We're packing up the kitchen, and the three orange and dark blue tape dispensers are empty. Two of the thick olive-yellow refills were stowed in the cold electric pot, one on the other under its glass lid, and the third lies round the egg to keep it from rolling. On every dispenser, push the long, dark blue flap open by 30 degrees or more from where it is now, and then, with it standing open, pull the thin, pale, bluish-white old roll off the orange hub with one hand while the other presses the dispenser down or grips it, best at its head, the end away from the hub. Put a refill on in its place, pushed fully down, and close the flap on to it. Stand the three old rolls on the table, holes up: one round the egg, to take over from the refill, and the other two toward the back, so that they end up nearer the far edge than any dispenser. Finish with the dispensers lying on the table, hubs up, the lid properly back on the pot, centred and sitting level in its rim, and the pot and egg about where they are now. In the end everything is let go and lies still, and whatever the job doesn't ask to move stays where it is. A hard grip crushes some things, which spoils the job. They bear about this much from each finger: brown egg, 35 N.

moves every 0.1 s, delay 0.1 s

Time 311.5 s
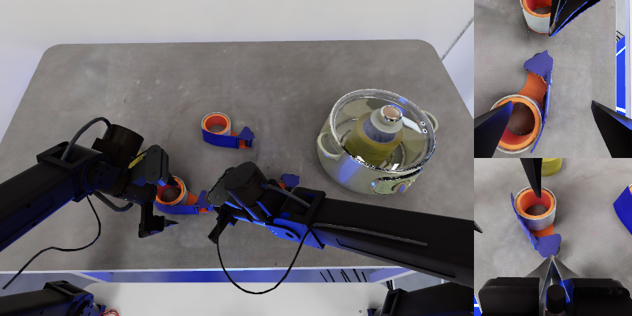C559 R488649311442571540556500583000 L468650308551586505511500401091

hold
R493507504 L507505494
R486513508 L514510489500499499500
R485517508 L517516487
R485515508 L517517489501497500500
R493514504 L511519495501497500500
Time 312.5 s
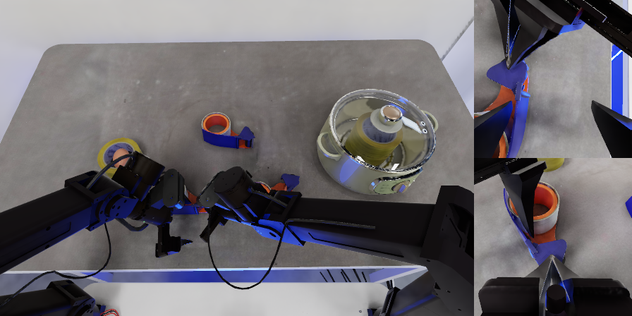C559 R483658314440569540556500583000 L474660301552585505511500401091

R506510496 L487501481
R507511496497500497500 L489502478
R507511496497500497500 L491503478
R507511496498500496500 L492495495
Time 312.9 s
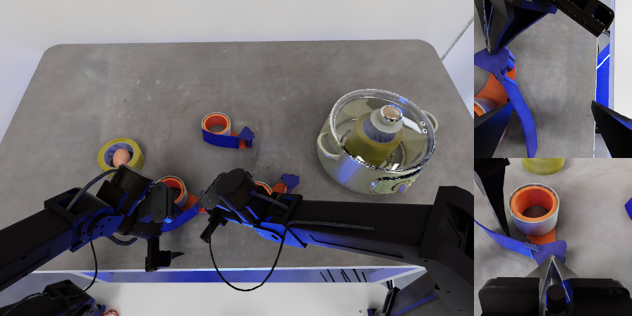C559 R483658314439568541556500583000 L470659294552585507511501401091

R507511496498500496500 L492486512
R506510496498500497500 L492484526
R505509496498500497500 L491489529
R506509497498500497500 L491495531
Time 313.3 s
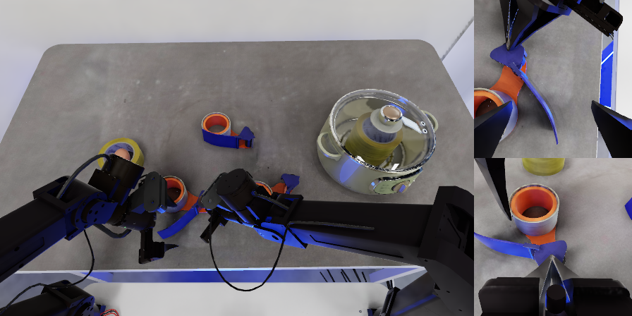C559 R483658314439567541556500583000 L467655299551586507513500401091

R506509497498500496500 L491498533
R505508497498500497500 L491500534
R505509497498500497500 L491500534
R505508497498500497500 L492500530
